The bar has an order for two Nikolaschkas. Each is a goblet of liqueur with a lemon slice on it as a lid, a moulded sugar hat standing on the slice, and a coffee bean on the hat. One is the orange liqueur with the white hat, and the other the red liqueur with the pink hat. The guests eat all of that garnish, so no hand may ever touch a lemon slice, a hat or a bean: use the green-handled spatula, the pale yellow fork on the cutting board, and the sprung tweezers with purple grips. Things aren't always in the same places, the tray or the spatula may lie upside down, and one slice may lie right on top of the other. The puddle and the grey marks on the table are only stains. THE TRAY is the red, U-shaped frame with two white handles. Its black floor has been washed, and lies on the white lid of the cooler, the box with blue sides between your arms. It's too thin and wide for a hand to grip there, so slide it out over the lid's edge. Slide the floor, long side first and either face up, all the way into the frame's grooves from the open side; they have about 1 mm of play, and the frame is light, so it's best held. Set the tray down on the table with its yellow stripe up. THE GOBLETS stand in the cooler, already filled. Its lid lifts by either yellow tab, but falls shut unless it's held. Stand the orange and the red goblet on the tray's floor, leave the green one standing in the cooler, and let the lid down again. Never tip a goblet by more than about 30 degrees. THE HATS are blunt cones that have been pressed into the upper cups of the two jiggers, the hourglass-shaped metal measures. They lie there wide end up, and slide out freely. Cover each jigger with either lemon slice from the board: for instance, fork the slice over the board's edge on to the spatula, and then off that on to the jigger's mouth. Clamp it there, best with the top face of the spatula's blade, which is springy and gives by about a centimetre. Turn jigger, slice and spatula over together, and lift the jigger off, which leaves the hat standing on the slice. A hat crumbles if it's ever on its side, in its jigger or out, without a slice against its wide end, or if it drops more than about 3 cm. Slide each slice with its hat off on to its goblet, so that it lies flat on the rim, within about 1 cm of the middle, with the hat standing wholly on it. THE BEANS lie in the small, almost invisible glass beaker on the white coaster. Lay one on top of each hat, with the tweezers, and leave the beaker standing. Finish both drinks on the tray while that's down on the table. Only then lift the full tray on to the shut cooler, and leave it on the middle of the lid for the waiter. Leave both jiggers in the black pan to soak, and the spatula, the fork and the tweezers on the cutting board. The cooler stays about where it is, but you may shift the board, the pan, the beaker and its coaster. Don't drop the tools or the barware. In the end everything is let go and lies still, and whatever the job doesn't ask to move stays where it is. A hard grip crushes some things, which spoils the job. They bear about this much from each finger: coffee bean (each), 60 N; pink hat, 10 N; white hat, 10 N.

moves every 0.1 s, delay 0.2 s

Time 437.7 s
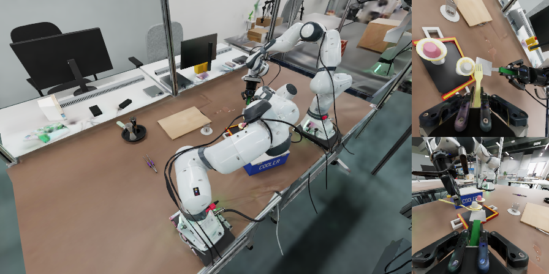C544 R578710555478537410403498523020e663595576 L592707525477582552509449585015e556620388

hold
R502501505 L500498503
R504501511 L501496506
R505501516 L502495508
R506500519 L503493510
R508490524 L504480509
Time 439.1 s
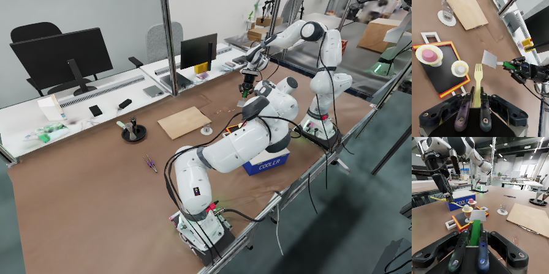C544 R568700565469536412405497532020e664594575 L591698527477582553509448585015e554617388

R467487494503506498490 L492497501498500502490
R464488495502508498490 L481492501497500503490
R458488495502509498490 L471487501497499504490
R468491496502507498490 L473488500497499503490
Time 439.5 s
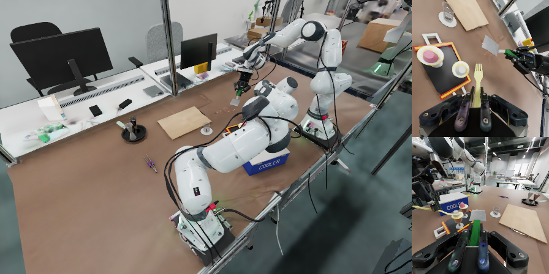C544 R557696563463538415408498539021e662593573 L590698527476582552510449585015e554616388

R466492495502507498490 L466491497496499503490
R462494496501508498490 L461496494496499503490
R456494496501509499490 L454498493495499503490
R464496496501507499490 L462499493496500502490
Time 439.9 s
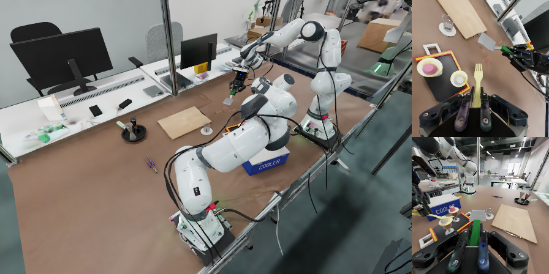C544 R546693561457539419411498546021e659592571 L580696529472582550511451587015e552613388

R461498495500507499490 L462498493496500502490
R457500496500508499490 L461498494497500503490
R451501496499509500490 L457498495497500503490
R459502497499507500490 L466498496497500502490
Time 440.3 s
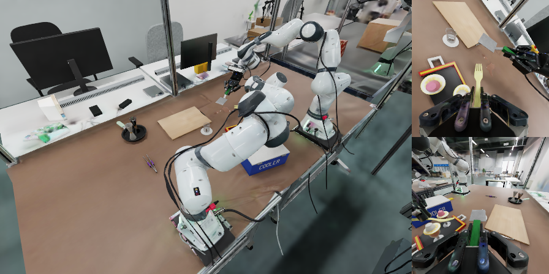C544 R535692559451541423415498552021e655593569 L568696527468583545512456589015e550610388

R458502497499507500490 L465497496497501502490
R455501498499508500490 L462496496497501502490
R449500498499510500490 L457496497497500502490
R458500498499508500490 L465496498
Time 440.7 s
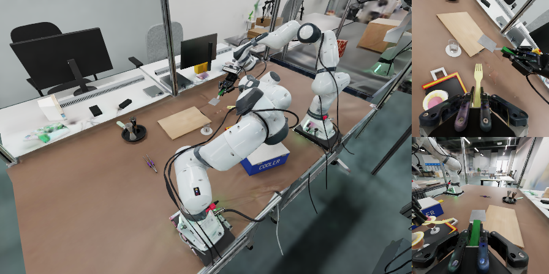C544 R523692557446541427419498559021e651596569 L556696526464583542513460591015e548607388

R457502497499508501490 L465496498498501501490
R454503497499508501490 L463496498498501502490
R449504498499510501490 L458496498497501502490
R457503499498508501490 L467496499
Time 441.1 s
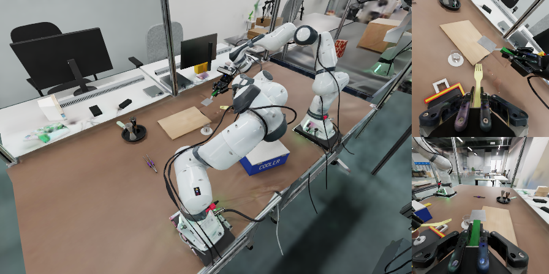C544 R512693555440542431424498565021e646599569 L544696526460583538513464592015e546604389

R457508498498508501490 L465496499498501501490
R456513499498509501490 L463496499498501502490
R451517500499511501490 L458496499498500502490
R459514500499509501490 L467496500
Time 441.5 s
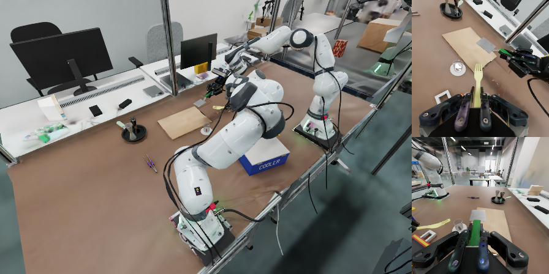C544 R500695554435541436429498570021e640604568 L532696525457583534514469594015e544602390

R459518499498509501490 L466495500498501501490
R460522501498509502490 L464495500498501501490
R457526502498511502490 L459494500498501502490
R464522503499509502490 L467494500
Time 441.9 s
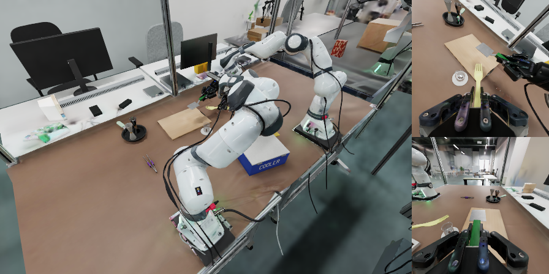C544 R490701552430541441435498576021e633612567 L520696524453583531515473595015e542601391

R464525502499509503490 L466495500498501501490
R463527502499509503490 L464495500498501501490
R460530503500510504490 L458495500498501502490
R466524504501508504490 L466495501
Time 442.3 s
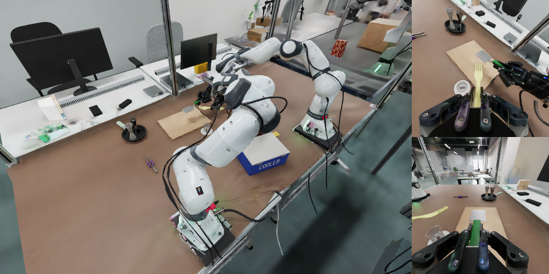C544 R482709550426541447442501581021e627620566 L508696523450582527515477596015e540600393

R466525504501508504490 L465497501498500501490
R466524505501508505490 L464499501498501502490
R464525505501509505490 L459501501497501502490
R470520506501508504490 L468500502
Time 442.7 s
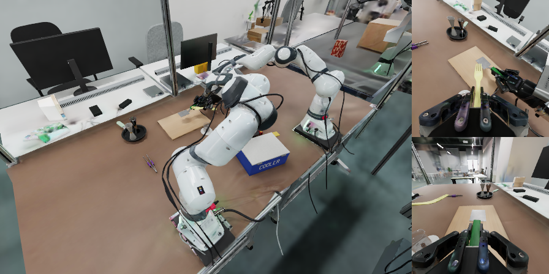C544 R474717549423541451447501585021e621630563 L496697523447581524515481597015e537599395

R475521507501506504490 L467504503499500502490
R480521508501505504490 L466509504499500502490
R483523510502505504490 L462514504498501503490
R486518510502504504490 L470513506499501503490
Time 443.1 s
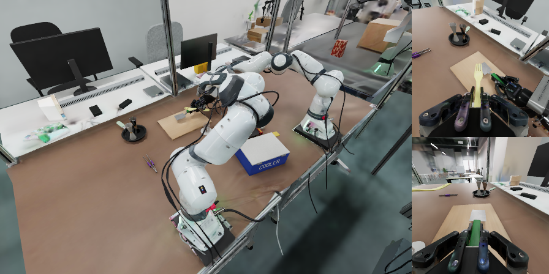C544 R468724547420540455451501587021e617639560 L485698521445581519514486598015e535599398

R489513509502504503490 L468518507499501503490
R490508509502503503490 L468522508499501504490
R492505508502502503490 L464527508498501505490
R493502508503502503490 L470522509499501505490
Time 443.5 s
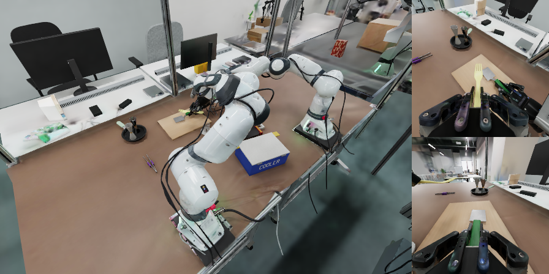C544 R466730548419539456453502588021e616645558 L475703520443581516514491599015e533601402

R494503507503502503490 L469523510499501505490
R494504507503502503490 L468524511499501505490
R494505507502502503490 L465527512498501505490
R494504507502502502490 L471522514499501504490
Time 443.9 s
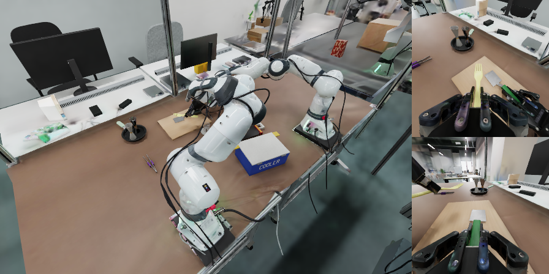C544 R466731548419539457453501588021e616646558 L466710518440579512513495599015e531605407

R495503506502502502490 L469523515499501505490
R495502506502501502490 L468525515499501505490
R495502506502501502490 L468526514498501505490
R495502506502501502490 L471524514499501505490
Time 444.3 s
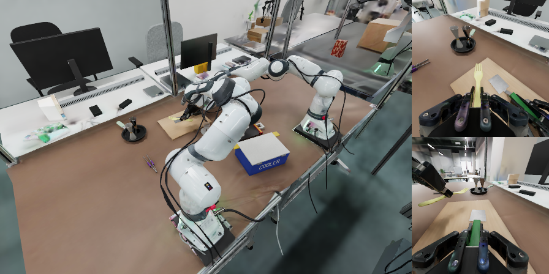C544 R466731548419539457454501589021e615647557 L457717518438578508513500599015e530610412

R496502506502501502490 L478523515500501504490
R496502506502501502490 L484521515501501503490
R496502506502501502490 L489520515501502502490
R496502506502501502490 L492518514
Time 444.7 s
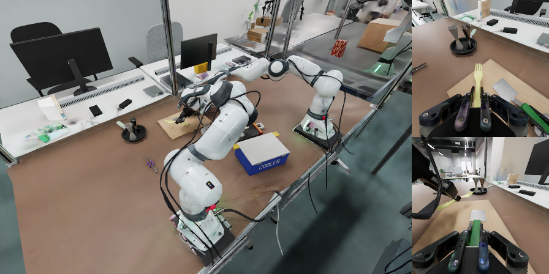C544 R465731548418539457454501589021e615647557 L450724518435576505512504599015e528615417

R496502506502501502490 L493515514
R496502506502501502490 L494512513
R496502505502501502490 L495511513
R497501504 L496511513
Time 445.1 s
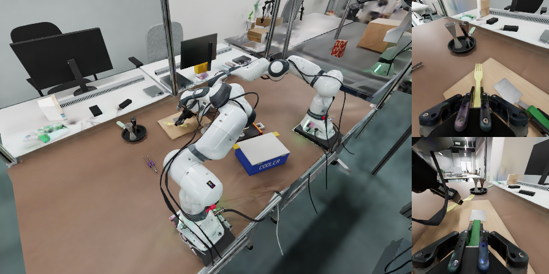C544 R465731549418538457454500589021e615648557 L448728518435576505513505599015e527618419

R498501502 L496512513
L496513512503500501490
L496511512503500501490
L496509512503500501490
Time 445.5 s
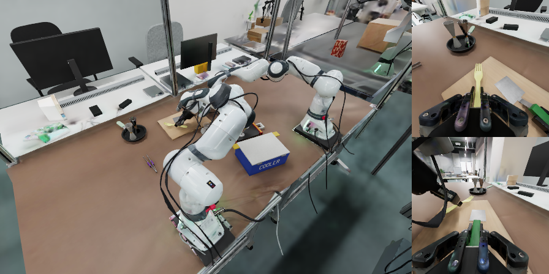C544 R465732550418538458454499589021e615649557 L448730518435576505514505599015e527620419

L496507513504500501490
L497505512504499500490
L497505512504499500490
L497505512504499500490
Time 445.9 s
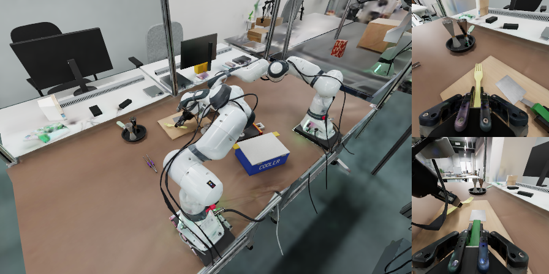C544 R464732550417538458455499589021e615649557 L448732518434575505514506599015e527621420

L497505511504499500490
L497505511504499500490
L497505511504499500490
L497505511504499500490
L497505511504499500490
L497505509503499500490
L498505506
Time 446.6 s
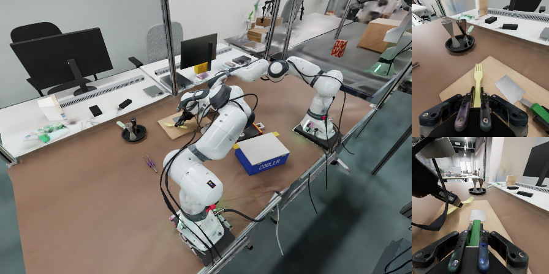C544 R464732550417538458455499589021e615649557 L448731520434575506514505599015e527621420

L499504504
L501502502
L502501502
hold
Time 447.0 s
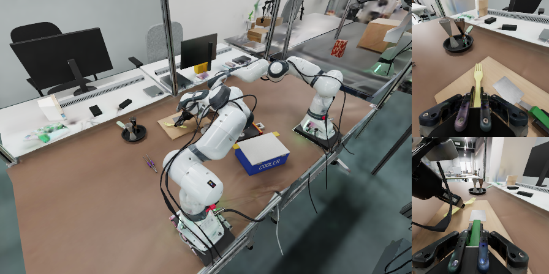C544 R464732550417538458455499589021e615649557 L447733521434575507514504599015e527623421

hold
hold
hold
hold
hold
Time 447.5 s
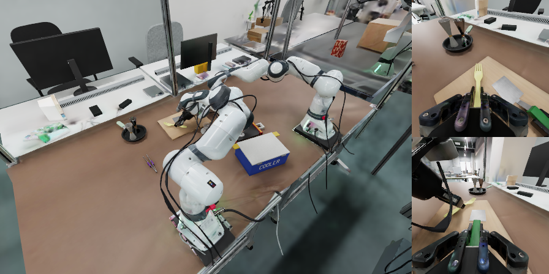C544 R464732550417538458455499589021e615649557 L447733521434575507514503599015e527623421

R501500501500500500525 L500500500501500500525
R501500500500500500525 L500500500500500500525
R501500500500500500525 L500500499500500500525
R500500499500500500516 L500500499500500500516
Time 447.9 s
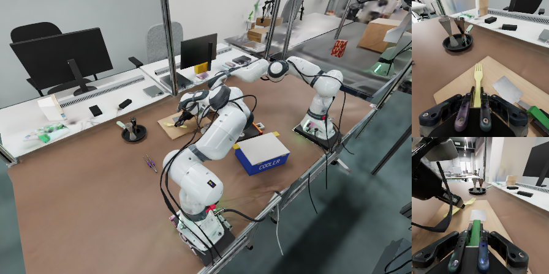C544 R464732550417538459455498589029e615649557 L447733521434575507513503599024e527623421

R500499498
R500498497
R500498497
R500498497
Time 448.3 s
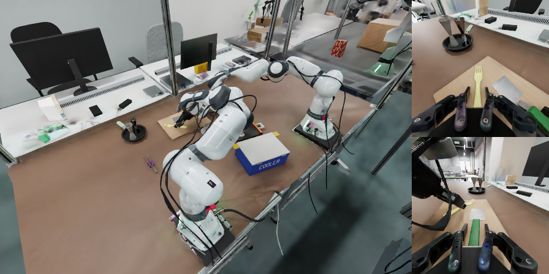C544 R465732551417538459455498589045e615649557 L447733521434575507513502599040e527623421

R500498497
R500498497
R500498497
R500499498
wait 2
R507489502 L500486499
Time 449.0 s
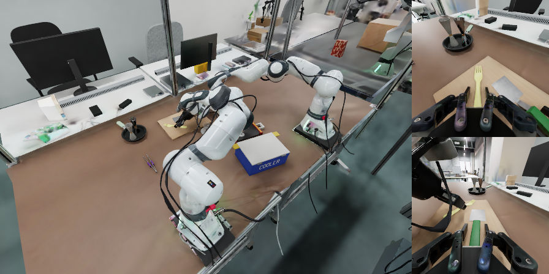C544 R464732550417538459455498589045e616648558 L447733521434575507513502599040e527623421

R513479505 L499473498
R521467508 L495467487499503498510
R530459508500498498500 L493465474497506496510
R530465505500498498500 L496473469496507495509
R535465500501497496500 L495482459494508494500
R538466496501496495500 L495489453493510493500
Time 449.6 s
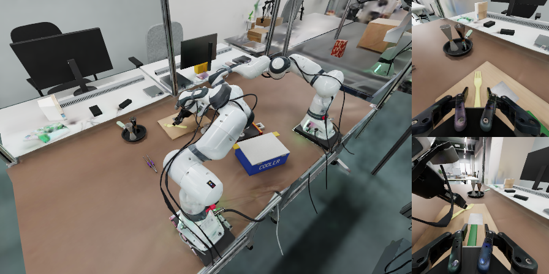C544 R466722554416536459455497589045e619642562 L444726521435575510516501599050e527618419

R539468494501496494500 L494492453493511493500
R541465494501495494500 L493493450493512493500
R543463495500495493500 L494493448493513492500
R543464496499496493500 L495493449493513492500
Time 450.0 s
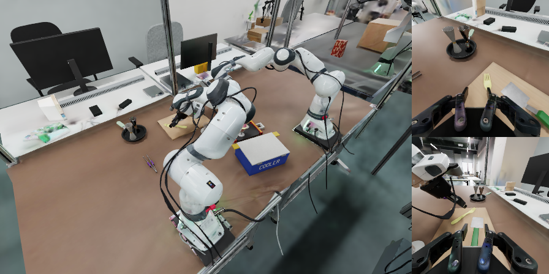C544 R472712554418538457452494587045e624630566 L440725511439578511523504597050e524610416

R546464496499496493500 L495493447493514491500
R549466497499495492500 L494493446494515491500
R549468497499495492500 L494493447494515490500
R553472497500495492500 L494493446494516490500
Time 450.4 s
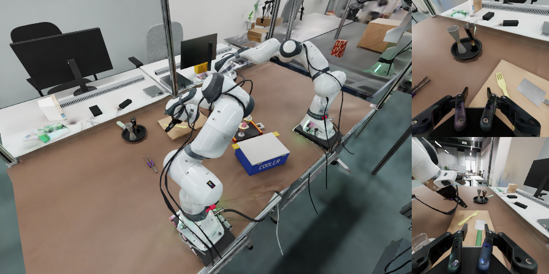C544 R480700554420540454448494585045e630617567 L435725498444581514533507594050e519601412

R556476498500495491500 L495493446494516489500
R558480498500495491500 L495493447495517489500
R549487499500496492500 L501493459496514490500
R552492499500496492500 L502494460497514490500
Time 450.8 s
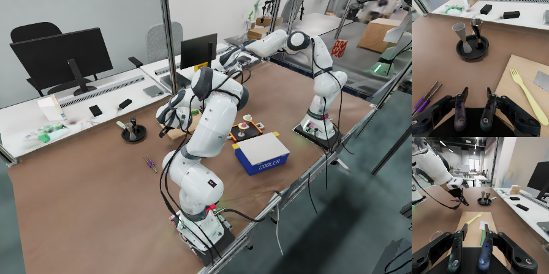C544 R489690553424542451444494582045e637605566 L429724484450585516545509589050e510592407

R556495499500496492500 L503495460497515490500
R562495499500495491500 L501496456497517490500
R553496500500496492500 L504495465498514491500
R556498501501497492500 L505494467499513490500
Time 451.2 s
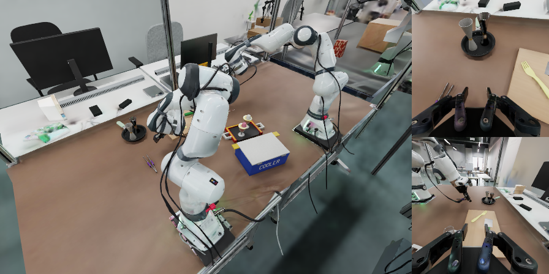C544 R500687552427544448440495580045e644597564 L425725472456588518554510584050e500585403

R558500501501497492500 L506493469499513491500
R564502500501496492500 L505493468499515491500
R553502501501497493500 L506492476500512492500
R555501502502497494500 L507491480500511493500
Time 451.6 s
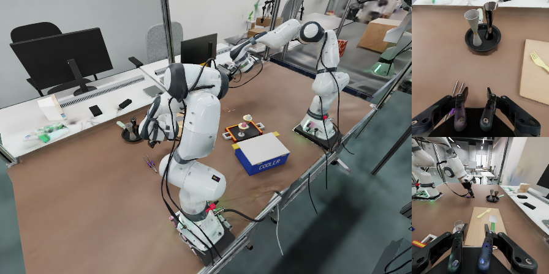C544 R511686552431547445436496577045e651590562 L421725462463591519562509578050e490580398

R557501501502496494500 L508491482501511494500
R563501501502496494500 L507491482501512494500
R553501502502497495500 L508492486501510495500
R555501503502497495500 L506491485501509495500
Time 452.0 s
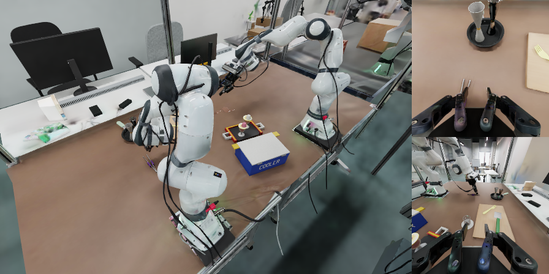C544 R523686551435549442433497574045e657585558 L420726456468593520567507574050e482577393

R557501502502497494500 L505489485501510496500
R559501502502497494500 L506489485501510496500
R551500503502498495500 L506489488501509497500
R548500504502498495500 L506488489502509498500
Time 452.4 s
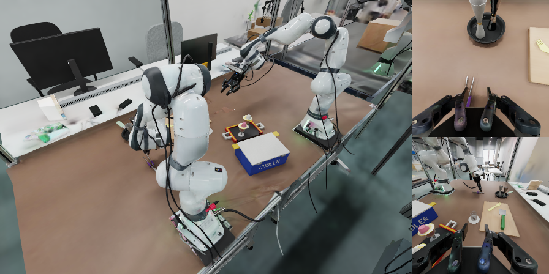C544 R534687551438551440430498571045e662580554 L419726451472594521570505571050e477576389

R544499503502499495500 L506488490502508498500
R541500503502499495500 L507489491501508498500
R538500504502499496500 L506488491501508498500
R534499505502499496500 L505487493501507499500
